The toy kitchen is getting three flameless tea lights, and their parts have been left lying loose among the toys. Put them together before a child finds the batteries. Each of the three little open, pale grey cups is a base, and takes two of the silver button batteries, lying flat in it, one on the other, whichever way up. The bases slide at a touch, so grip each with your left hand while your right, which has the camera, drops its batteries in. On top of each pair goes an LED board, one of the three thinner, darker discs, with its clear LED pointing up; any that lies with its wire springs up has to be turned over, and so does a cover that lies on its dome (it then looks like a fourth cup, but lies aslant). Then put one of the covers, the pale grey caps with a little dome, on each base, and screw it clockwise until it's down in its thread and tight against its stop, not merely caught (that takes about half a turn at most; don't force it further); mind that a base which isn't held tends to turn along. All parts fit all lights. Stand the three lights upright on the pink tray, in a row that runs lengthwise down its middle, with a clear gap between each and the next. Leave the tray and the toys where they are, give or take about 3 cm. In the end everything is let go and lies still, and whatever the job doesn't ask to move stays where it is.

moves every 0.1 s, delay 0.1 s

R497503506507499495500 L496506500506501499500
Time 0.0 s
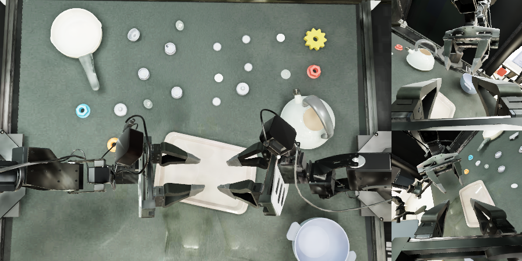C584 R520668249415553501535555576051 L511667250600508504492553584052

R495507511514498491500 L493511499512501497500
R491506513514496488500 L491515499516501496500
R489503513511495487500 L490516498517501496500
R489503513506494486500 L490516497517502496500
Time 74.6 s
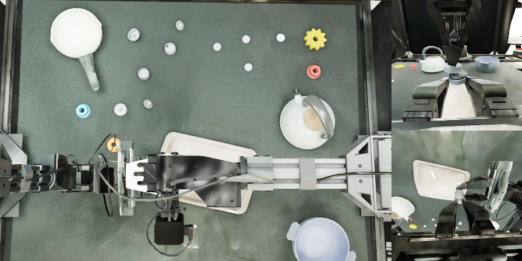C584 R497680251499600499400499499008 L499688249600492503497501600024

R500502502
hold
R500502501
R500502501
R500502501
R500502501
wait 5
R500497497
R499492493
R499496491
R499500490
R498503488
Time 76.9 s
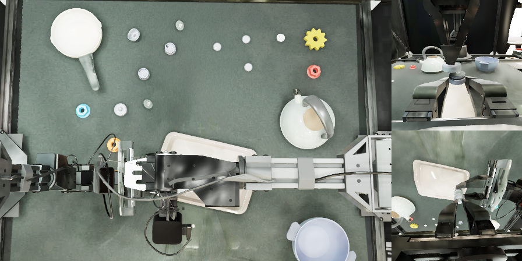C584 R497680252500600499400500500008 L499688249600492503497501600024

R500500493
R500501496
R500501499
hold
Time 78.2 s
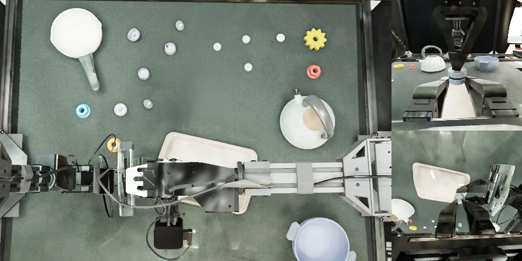C584 R497683249500600499400500499008 L499688249600493502498501600024

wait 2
R500501502500501500492
R500500502500502500492
R500502501500503500492
R500501500500503500492
R500501500500514500492
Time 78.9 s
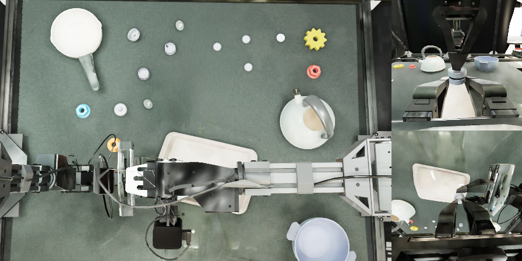C584 R497683249500600499400500501008 L499688249600493502498501600024

R500502501500525500492
R500502501500530500492
R500502501500531500492
R500502501500531500492
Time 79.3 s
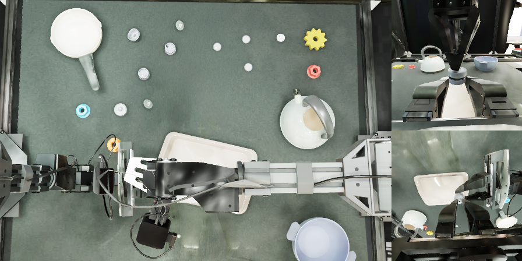C584 R497683249499600499405499531008 L499688249600493502498501600024

R500503501500532500492
R500503501500532500492
R500503501500531500492
R500503501500531500492
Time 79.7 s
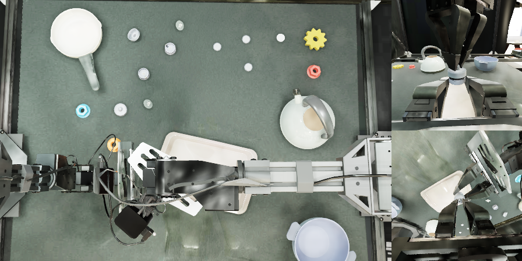C584 R497683249498600500426499567008 L499688249600493502498501600024

R500503501500531500492
R500503501500531500492
R500503501501531500492
R500500500500500500492
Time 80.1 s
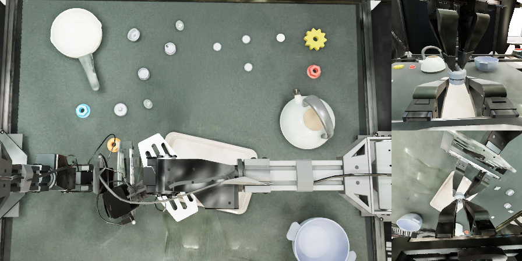C584 R497683249499600500458499591008 L499688249600492502498501600024

R500500500500500500492
hold
R500500500500504500492
hold
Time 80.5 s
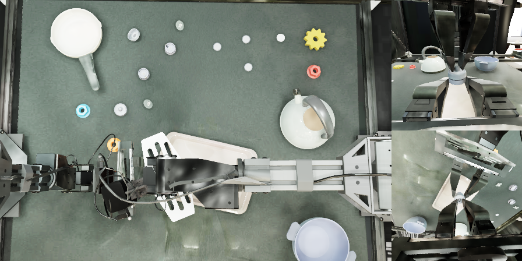C584 R497683249499600500463499593008 L499688249600492502498501600024

hold
hold
R500501500500512500492
R500501500500524500492
R500502500500531500492
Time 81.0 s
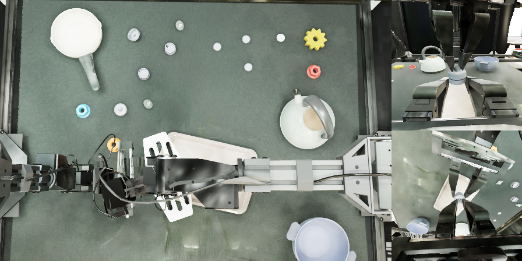C584 R497683249499600501472499596008 L499688249600492502498501600024

R501502500500532500492
R501501500500531500492
R500500500500500500492
R500500500500500500492
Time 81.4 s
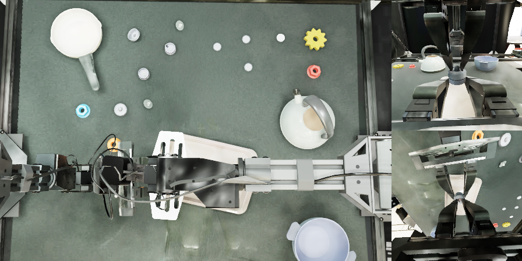C584 R497683249499600501506499600008 L499688249600493502498501600024

hold
R500500500500504500492
hold
hold
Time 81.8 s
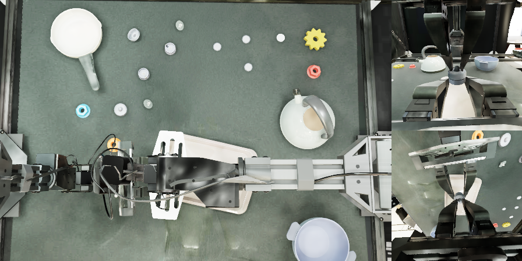C584 R497683249499600501507499600008 L499688249600493502498501600024

hold
R500500499500512500492
R500499499500523500492
R500499500500530500492
R500499500500531500492
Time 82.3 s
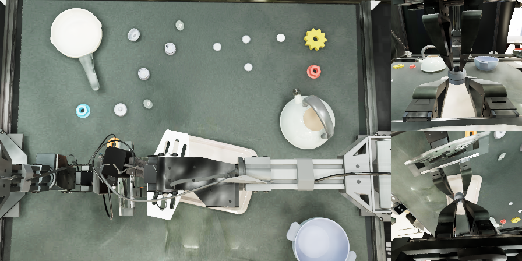C584 R497683249499600501526499597008 L499688249600493502498501600024

R500497500500532500492
R500497500500532501492
R500500500500500500492
R500500500500500500492
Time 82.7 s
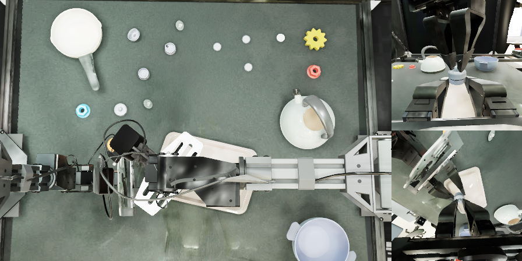C584 R497683249500600501558499582008 L499688249600492502498501600024

hold
R500500498500504500492
R500500498
hold
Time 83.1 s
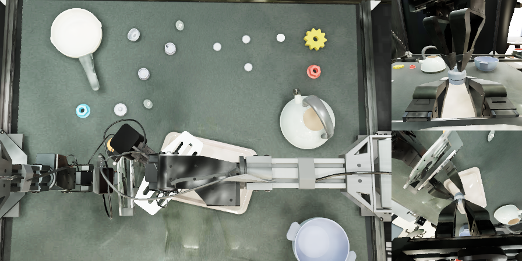C584 R497683249500600501558499581008 L499688249600492502498501600024

hold
R500499498500504500492
R500499499500508500492
R500498499500511500492
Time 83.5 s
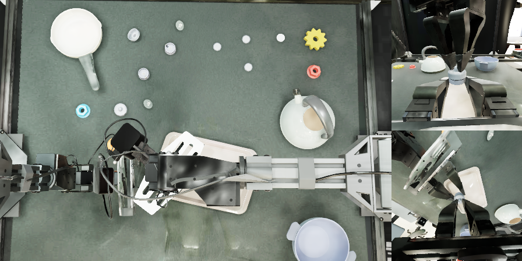C584 R497683249500600501561499579008 L499688249600492502498501600024

R500498499500512500492
R500498500500508500492
R500498499500503500492
R500498500
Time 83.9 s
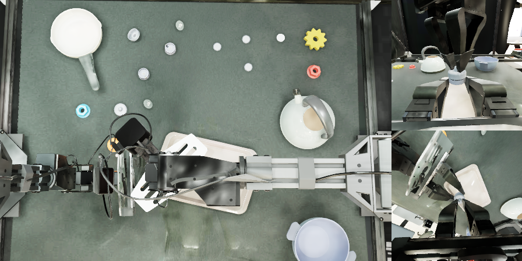C584 R497683249500600501570499572008 L499688249600492502498501600024

R500498499
R500498499
R500498500
R500498499
R500498500
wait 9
R500500499500511501492
R500501499500522501492
R500501500500529501492
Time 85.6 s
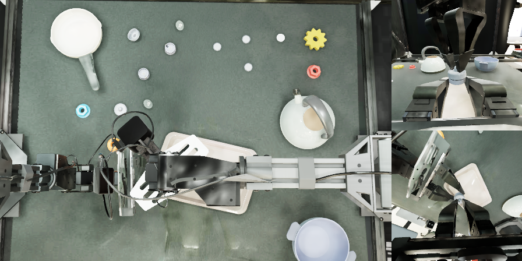C584 R497683249501600501576499565008 L499688249600492502498501600024

R500500500500500500492
R500500500500500500492
hold
R500500499500504500492
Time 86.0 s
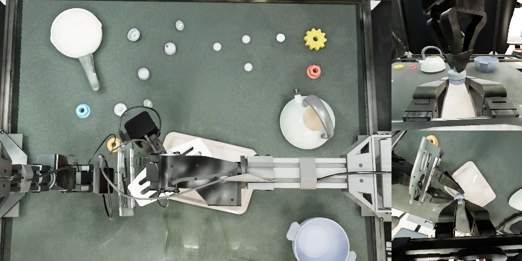C584 R497683249500600501583499556008 L499688249600492502498501600024

hold
hold
hold
R500500499500504500492
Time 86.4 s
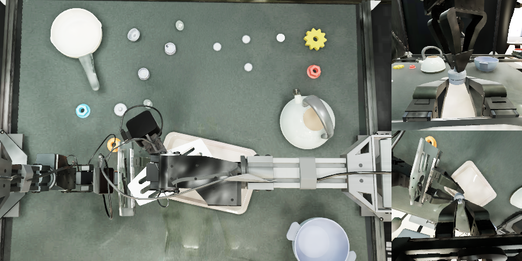C584 R497683249500600501584499554008 L499688249600492502498501600024

R500500499500508500492
R500500499500510500492
R500500499500511500492
R500500499500507500492
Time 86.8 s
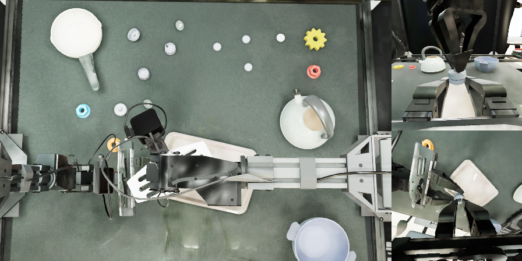C584 R497683249501600501589499546008 L499688249600492502498501600024

R500500499500503501492
hold
hold
L500500500500500500528
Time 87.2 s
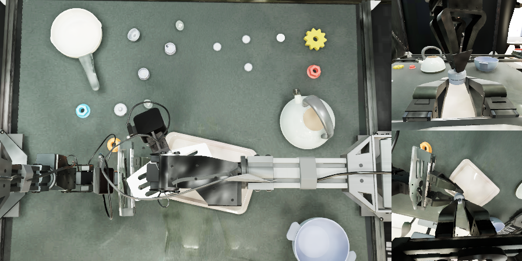C584 R497683249501600501590499543008 L499688249600492502498501600024

L500500500500500500528
L500500499500500500519
R502499502 L500500498
R502500503 L500500497
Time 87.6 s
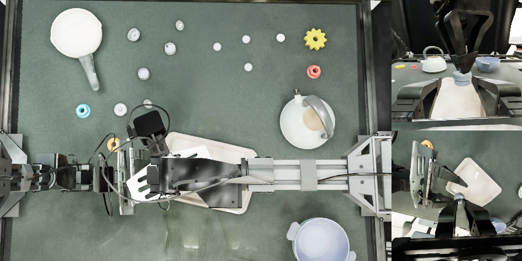C584 R496683248500600500591500543008 L499688250600492503497501600051

R501500504 L500500497
R500499503 L500500498
R503485502 L500500498
R505470502 L500501498
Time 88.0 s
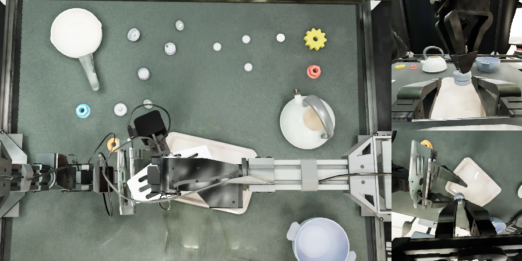C584 R497683248500600500591500543008 L499688250600492503497501600051

R504469501 L500501498
R513487501500496501492
R524506500500492501492
R531518500500490500492
